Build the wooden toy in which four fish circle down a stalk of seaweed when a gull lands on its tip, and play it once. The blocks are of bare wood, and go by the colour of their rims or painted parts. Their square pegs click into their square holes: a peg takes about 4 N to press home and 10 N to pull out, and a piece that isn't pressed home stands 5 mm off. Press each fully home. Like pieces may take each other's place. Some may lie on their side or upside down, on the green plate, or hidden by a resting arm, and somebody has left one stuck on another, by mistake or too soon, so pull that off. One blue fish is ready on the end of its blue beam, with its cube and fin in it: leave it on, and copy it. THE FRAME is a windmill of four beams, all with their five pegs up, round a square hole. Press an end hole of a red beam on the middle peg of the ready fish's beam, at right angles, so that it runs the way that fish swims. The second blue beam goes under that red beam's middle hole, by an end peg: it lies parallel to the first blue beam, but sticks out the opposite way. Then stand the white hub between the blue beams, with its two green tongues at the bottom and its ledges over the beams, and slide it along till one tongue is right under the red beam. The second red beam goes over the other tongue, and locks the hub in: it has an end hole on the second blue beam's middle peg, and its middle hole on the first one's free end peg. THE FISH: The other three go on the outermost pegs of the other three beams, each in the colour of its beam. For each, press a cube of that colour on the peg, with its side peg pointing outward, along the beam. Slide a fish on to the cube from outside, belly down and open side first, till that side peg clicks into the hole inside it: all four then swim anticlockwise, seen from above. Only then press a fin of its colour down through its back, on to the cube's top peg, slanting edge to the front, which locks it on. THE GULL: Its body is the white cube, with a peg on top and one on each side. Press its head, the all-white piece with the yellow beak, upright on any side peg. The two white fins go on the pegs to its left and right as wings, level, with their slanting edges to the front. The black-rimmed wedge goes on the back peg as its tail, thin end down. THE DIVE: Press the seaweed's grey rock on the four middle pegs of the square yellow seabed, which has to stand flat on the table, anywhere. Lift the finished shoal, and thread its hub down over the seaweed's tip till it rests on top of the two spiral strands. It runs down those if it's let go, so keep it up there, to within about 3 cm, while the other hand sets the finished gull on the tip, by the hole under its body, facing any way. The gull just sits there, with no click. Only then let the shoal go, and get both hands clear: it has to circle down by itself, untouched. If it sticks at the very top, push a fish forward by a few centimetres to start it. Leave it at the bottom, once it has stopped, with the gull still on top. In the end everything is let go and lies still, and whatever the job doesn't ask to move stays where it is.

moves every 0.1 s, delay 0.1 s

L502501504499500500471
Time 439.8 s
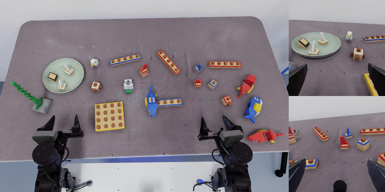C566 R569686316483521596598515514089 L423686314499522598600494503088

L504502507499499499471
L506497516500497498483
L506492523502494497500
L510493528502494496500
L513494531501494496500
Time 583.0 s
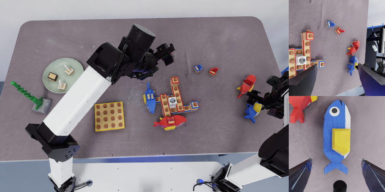C566 R623698327507599511586499449071 L518638343560569539572431511059

R503527505
R502526504
R502522503
R501514502
R500510501
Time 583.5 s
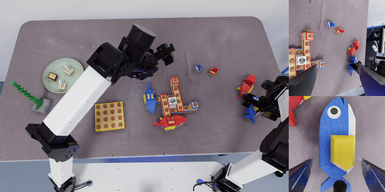C566 R623708328507599511586499449071 L518638343560569539572431511059

R500505500500500500460
R500502500500500500460
R500501500500500500460
R499500500500500501460
R500500500500500500460
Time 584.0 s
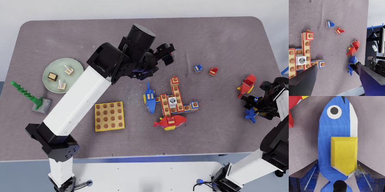C566 R623710329507599511586500449048 L518638343560569539572431511059

R499500500500500500460
R499496498499500501490 L507506504
R498491497 L513512509501500499500
R491476498500496503490 L517518511
R486464500501493504490 L517519510
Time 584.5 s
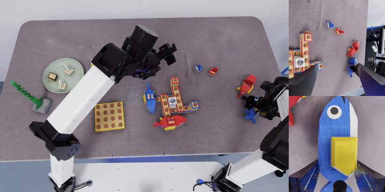C566 R623708328506599510587500450048 L521641345561569540571431511059

R473450504504487508490 L510512506
R462445506505482511490 L503506502
R450443508507477514490
R446445509508474515490
R440450510509471516490
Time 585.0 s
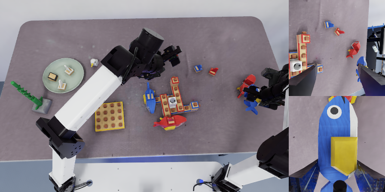C566 R609685332490598518595515473048 L525645347561568539571430511059

R437453512511470517490
R433457512513469518490
R431460513514468519490
R429465514514467520490
R428467515515468521490
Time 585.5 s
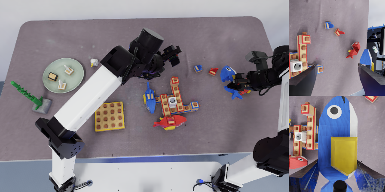C566 R581665339456587522589539523048 L524645347561568540571431511059

R427474515516468522490
R427480515517469523490
R431493514517471522490
R436501514516474522490
R453506510511482516490
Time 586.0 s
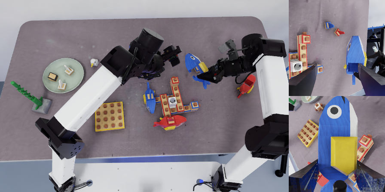C566 R549659347424564511552550569048 L524645347561568540571431511059

R468506505507488512490
R484501502504494507490
R493497501502498505490
R497495500501499503490
R497494499500499503490
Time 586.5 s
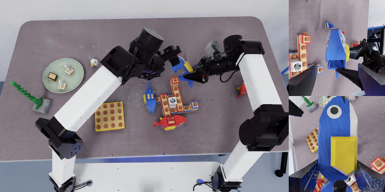C566 R539663349417555504536549579048 L524645347561568540571431511059

R497494499500499503490
R497496498500500503490
R498497499
R499497499
R499496499
